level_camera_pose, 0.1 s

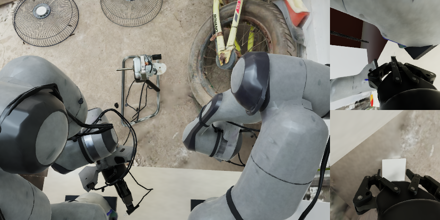R 183 1138 189, -9 99 -10, -80 -1 60, 88. L -113 927 -68, 34 45 -82, -39 86 32, 3. Camera 1141, 0 96 27, 100 0 0
R546785297491599490420499560088 L472732233534545418461586532003

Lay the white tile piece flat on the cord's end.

R546784297491599490419499559082 L472732233534545417461586532000
